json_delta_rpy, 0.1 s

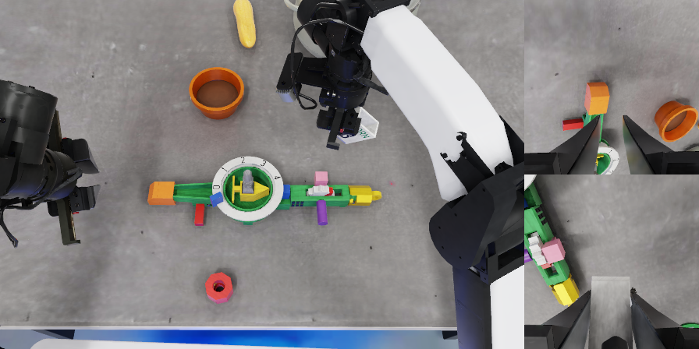R 397 -123 139, 8 -11 -99, 96 -27 11, 28. L 271 232 163, 41 -13 -90, 90 21 38, 18. Camera 4 -1 706, 46 0 -89, 3 -100 2

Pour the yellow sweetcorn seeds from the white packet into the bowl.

{"right": {"position": {"x": -1.9, "y": 13.7, "z": -0.2}, "rotation": {"roll": 2.7, "pitch": 0.6, "yaw": -1.2}, "grip": 0.00}, "left": {"grip": 0.21}}
